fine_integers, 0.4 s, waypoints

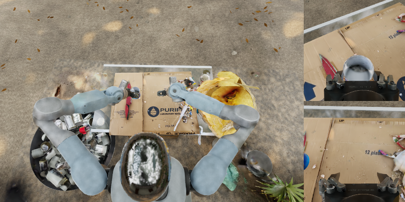R 575 -83 570, 42 19 -89, 16 -98 -14, 90. L 591 130 557, 50 -29 -82, -51 -86 0, 67. Camera -26 -28 1692, 43 3 -90, 2 -100 -2
57540,-8297,57009,-28902,-1955,-6566,8951,59075,12990,55702,27523,-7537,8769,6723

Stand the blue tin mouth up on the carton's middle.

62264,-20061,58085,-29206,-3100,-6724,9013,54744,1746,54046,26710,-9203,8501,2598
